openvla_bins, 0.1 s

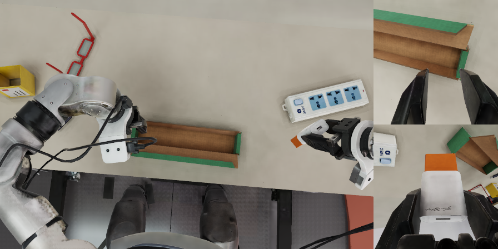R 232 12 692, -52 -11 85, -76 50 -40, 39. L -103 14 763, 26 33 91, -96 8 25, 31. Camera 852, 0 -19 -98

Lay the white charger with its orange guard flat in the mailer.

117 129 128 125 120 123 88 130 128 125 121 135 124 132
